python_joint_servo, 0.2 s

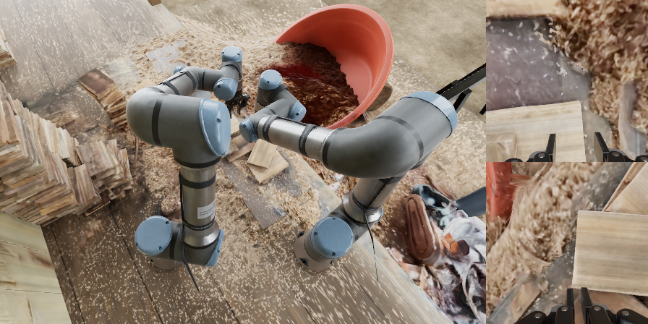R joints -53 -100 -117 -52 91 144, 470 -72 62, 0 3 -100, -96 29 1, 11. L joints -98 -115 -95 -62 88 -37, 578 42 55, -5 -3 -100, 47 -88 0, 42. Camera -181 16 984, 48 -2 -88, 1 -100 2
right.servo_j([-0.917, -1.744, -2.039, -0.907, 1.594, 2.511])
right.gripper.move(0.011)
left.servo_j([-1.717, -2.013, -1.664, -1.086, 1.540, -0.646])
left.gripper.move(0.042)

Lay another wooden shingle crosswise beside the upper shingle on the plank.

right.servo_j([-0.893, -1.654, -2.074, -0.965, 1.606, 2.678])
right.gripper.move(0.053)
left.servo_j([-1.750, -1.993, -1.628, -1.170, 1.517, -0.530])
